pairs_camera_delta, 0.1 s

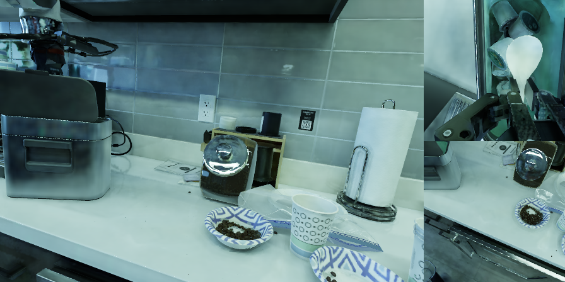R -423 -90 612, 0 97 24, 8 24 -97, 15. Camera 300, 10 -98 -18

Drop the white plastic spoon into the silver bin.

position x=+11 y=+32 z=+12 rotation rx=+0.3 ry=+0.3 rz=-1.2 grip=-15
